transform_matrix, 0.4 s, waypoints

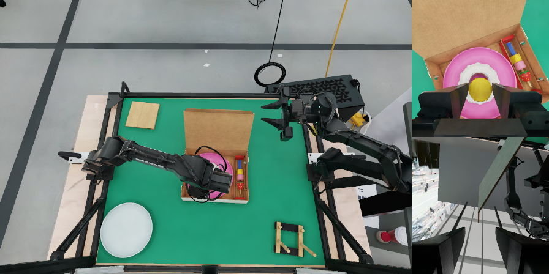R 135 -186 271, 4 100 0, -99 4 -16, 39. L -33 8 143, 39 -19 -90, -42 -91 1, 38. Camera -284 9 1012, 40 1 -91, 1 -100 -1
right matrix: 0.160 -0.986 0.038 0.135 -0.002 0.038 0.999 -0.186 -0.987 -0.160 0.004 0.271; gripper: 0.039
left matrix: 0.820 -0.418 0.391 -0.033 -0.370 -0.908 -0.195 0.008 0.437 0.015 -0.899 0.143; gripper: 0.038

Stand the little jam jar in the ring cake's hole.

right matrix: 0.161 -0.986 0.038 0.135 -0.002 0.038 0.999 -0.186 -0.987 -0.161 0.004 0.271; gripper: 0.040
left matrix: 0.808 -0.423 0.410 -0.030 -0.374 -0.906 -0.199 0.007 0.456 0.007 -0.890 0.136; gripper: 0.027
